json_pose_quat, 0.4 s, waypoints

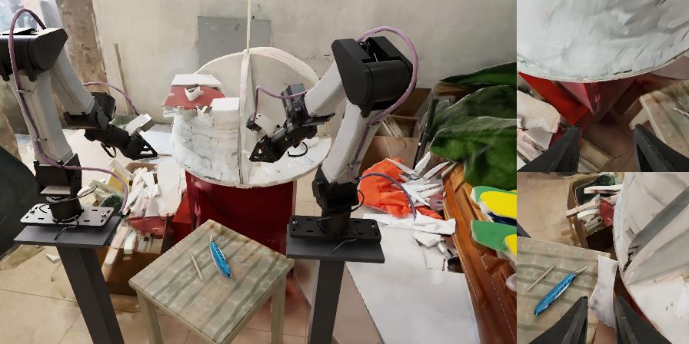R 223 -116 679, 27 70 -65, 94 -34 2, 19. L 312 215 635, 50 -60 -63, -78 -63 -2, 39. Camera -647 -187 1158, 85 6 -52, 7 -100 0
{"right": {"position": [0.223, -0.116, 0.679], "rotation": [0.229, -0.742, -0.526, -0.347], "gripper": 0.019}, "left": {"position": [0.312, 0.215, 0.635], "rotation": [0.177, 0.812, -0.393, 0.394], "gripper": 0.039}}

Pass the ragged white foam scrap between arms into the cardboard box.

{"right": {"position": [0.171, -0.035, 0.702], "rotation": [0.332, -0.642, -0.593, -0.356], "gripper": 0.000}, "left": {"position": [0.205, 0.146, 0.712], "rotation": [0.295, 0.691, -0.554, 0.357], "gripper": 0.041}}
